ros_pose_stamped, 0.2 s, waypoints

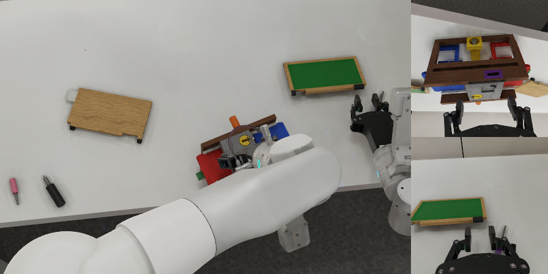R 647 -279 54, 93 -3 -37, -3 -100 0, 27. L 548 -24 126, 47 14 -87, -29 96 0, 68. Camera 193 89 1060, 38 -5 -92, -12 -99 0
right_pose: {position: {x: 0.6466, y: -0.2794, z: 0.0538}, orientation: {x: 0.827, y: -0.010, z: 0.562, w: 0.010}}
right_gripper: {position: 0.0274}
left_pose: {position: {x: 0.5475, y: -0.0239, z: 0.1262}, orientation: {x: -0.141, y: 0.957, z: 0.038, w: 0.251}}
left_gripper: {position: 0.0684}

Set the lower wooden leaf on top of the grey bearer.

right_pose: {position: {x: 0.6521, y: -0.2792, z: 0.0518}, orientation: {x: 0.827, y: -0.009, z: 0.563, w: 0.009}}
right_gripper: {position: 0.0277}
left_pose: {position: {x: 0.5476, y: -0.0241, z: 0.1262}, orientation: {x: -0.140, y: 0.957, z: 0.038, w: 0.252}}
left_gripper: {position: 0.0687}
